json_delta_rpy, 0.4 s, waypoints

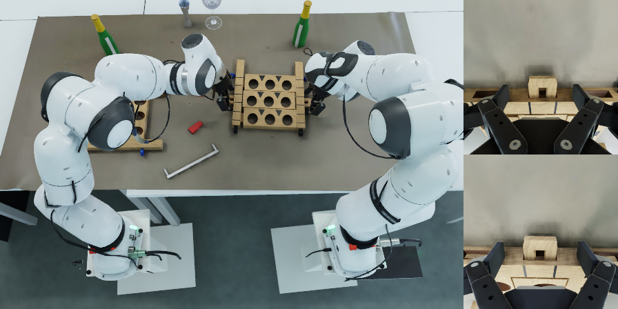R 465 -286 9, 3 34 -94, -100 5 -2, 87. L 481 -4 15, -2 -33 -94, 100 -8 0, 87. Camera -228 -16 1160, 39 1 -92, -1 -100 -2

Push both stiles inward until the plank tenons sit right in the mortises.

{"right": {"position": {"x": 0.2, "y": 18.0, "z": -2.0}, "rotation": {"roll": 0.0, "pitch": 1.1, "yaw": -1.3}}, "left": {"position": {"x": 1.8, "y": -28.0, "z": -8.0}, "rotation": {"roll": -0.5, "pitch": 0.3, "yaw": -1.3}}}
